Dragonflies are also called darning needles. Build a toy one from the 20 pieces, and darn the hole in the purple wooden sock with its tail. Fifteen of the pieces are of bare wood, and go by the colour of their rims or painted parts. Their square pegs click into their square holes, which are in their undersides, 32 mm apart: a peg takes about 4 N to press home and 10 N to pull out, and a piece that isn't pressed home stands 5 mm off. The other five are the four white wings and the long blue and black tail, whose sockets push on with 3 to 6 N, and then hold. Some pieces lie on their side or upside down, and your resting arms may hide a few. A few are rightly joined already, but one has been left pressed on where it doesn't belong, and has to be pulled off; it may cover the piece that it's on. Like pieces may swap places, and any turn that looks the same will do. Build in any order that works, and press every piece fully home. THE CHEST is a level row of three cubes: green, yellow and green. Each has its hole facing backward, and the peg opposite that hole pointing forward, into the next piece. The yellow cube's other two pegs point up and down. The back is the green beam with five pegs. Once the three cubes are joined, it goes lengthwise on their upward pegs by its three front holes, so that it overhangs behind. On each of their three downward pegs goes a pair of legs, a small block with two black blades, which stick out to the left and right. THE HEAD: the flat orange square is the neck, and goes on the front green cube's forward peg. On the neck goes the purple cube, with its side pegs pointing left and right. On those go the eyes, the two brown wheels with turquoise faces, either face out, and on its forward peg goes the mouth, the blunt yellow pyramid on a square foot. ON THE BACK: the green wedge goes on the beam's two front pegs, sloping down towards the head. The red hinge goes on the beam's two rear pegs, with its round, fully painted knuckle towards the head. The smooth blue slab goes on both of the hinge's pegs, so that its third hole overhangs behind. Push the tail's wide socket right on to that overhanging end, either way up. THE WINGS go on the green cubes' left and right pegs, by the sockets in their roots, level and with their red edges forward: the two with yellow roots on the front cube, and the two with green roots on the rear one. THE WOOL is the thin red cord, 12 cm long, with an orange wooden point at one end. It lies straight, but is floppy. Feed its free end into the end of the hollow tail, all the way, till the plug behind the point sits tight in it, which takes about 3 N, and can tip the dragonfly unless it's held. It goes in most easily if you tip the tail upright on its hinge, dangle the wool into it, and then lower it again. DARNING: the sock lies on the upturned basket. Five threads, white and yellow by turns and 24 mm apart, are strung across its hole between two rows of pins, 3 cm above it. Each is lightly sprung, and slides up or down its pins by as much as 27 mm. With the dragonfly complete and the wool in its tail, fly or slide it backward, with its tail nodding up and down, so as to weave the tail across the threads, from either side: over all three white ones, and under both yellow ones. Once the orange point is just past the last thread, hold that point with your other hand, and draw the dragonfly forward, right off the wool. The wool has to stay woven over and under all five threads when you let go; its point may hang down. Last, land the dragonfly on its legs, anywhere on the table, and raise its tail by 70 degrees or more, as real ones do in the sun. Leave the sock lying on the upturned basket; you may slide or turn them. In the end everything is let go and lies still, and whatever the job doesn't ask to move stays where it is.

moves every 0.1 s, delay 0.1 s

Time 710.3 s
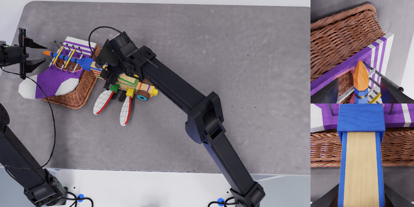C567 R453685358434571522531499595031 L401680377557565550518431570041

L503505504
L504506504
L505506505
L504505503
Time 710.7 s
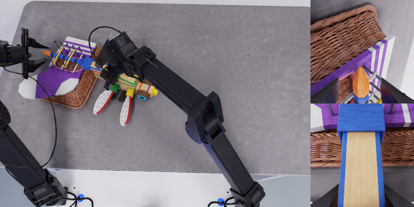C567 R453685358434571522531499595031 L402681378557565550518431570041

L502503502
L501501501
L501501501500500500460
L501501501500500500460
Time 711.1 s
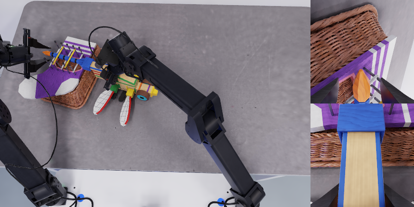C567 R453685358434571522531499595031 L402682378557565550518431570027

L501500501500500500474
L501501500500500500485
L501501500500500500486
L501501500500500500486
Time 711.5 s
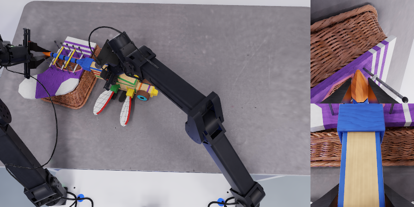C567 R454685357434572522531500595031 L402682379557565550518431570016

hold
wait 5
R501499500 L498500501
R502499500 L496500501501499502490
R505498499 L495500501
